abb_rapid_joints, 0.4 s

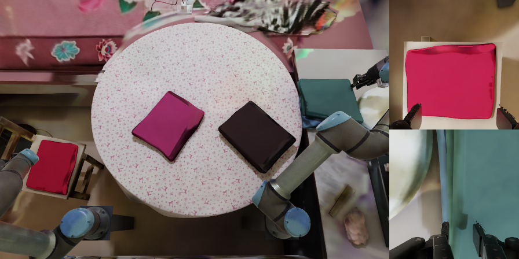R joints 46 -36 33 -81 -83 -44, 693 -900 152, 0 18 -98, 0 98 18, 31. L joints 135 -74 128 -150 -98 -34, 267 861 3, 16 -4 -99, -97 19 -16, 88. Camera -2 0 1355, 34 -2 -94, 0 -100 2
T_ROB_R: MoveAbsJ [45.5,-35.5,33.5,-81.3,-82.8,-43.8], vmax, fine, tool0;
T_ROB_R: g_MoveTo 31.3;
T_ROB_L: MoveAbsJ [134.9,-73.6,127.7,-150.1,-98.5,-33.9], vmax, fine, tool0;
T_ROB_L: g_MoveTo 87.6;

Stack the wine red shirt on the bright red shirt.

T_ROB_R: MoveAbsJ [45.5,-36.0,33.9,-81.3,-82.8,-43.8], vmax, fine, tool0;
T_ROB_R: g_MoveTo 70.9;
T_ROB_L: MoveAbsJ [134.5,-74.0,128.0,-150.0,-98.4,-34.2], vmax, fine, tool0;
